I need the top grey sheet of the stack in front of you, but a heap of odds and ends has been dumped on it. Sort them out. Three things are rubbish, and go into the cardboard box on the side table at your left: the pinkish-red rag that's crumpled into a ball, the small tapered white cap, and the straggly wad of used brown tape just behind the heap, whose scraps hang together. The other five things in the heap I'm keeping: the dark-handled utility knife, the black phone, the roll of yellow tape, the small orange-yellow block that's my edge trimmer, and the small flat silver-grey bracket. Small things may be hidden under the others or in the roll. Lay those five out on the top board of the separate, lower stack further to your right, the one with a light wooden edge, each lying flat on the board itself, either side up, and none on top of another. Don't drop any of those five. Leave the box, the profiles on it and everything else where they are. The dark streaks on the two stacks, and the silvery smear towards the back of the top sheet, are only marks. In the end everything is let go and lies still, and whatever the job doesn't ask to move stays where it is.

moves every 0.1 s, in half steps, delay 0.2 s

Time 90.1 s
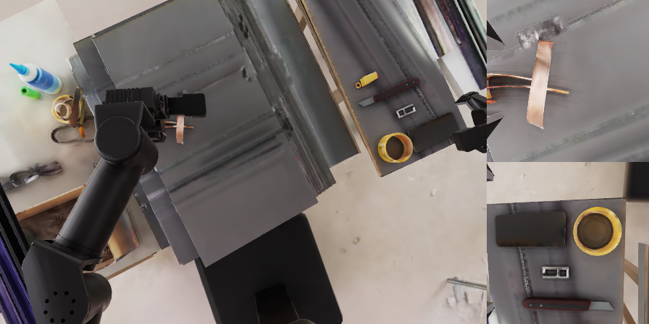C588 R650723279495599510462489592107e652632199 L457718282501600500507500400063e439645200

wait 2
L503510499
L507522499
L508524497
L504528496
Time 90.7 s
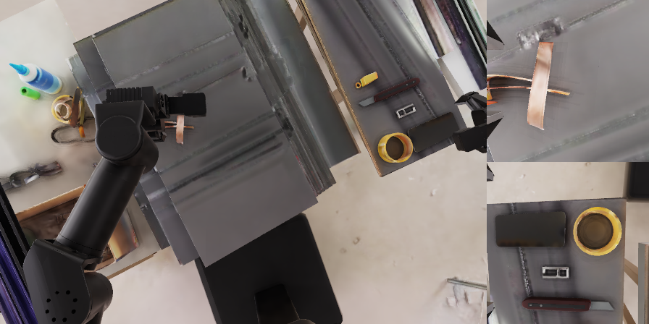C588 R650723279495599510462489592107e652632199 L457718282500600500507500400063e440645200

L501530498
L501534498
L501534498
L501534498
